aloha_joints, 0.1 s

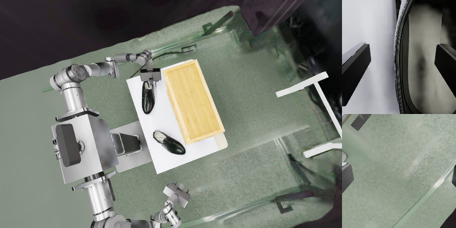R joints 128 -59 -89 -120 42 133 -22, 384 -418 151, 33 0 -94, 62 -75 22, 80. L joints -111 -66 113 -110 -59 108 63, 417 350 64, -11 -41 -91, -97 25 1, 49. Camera 403 -119 1358, 6 16 -99, 95 -33 1
[-1.933, -1.149, 1.965, -1.917, -1.026, 1.884, 1.095, 0.62, 2.233, -1.023, -1.552, -2.090, 0.734, 2.323, -0.380, 1.00]

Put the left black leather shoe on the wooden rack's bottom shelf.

[-1.929, -1.151, 1.967, -1.913, -1.022, 1.879, 1.102, 0.60, 2.225, -1.021, -1.547, -2.096, 0.736, 2.322, -0.378, 1.00]
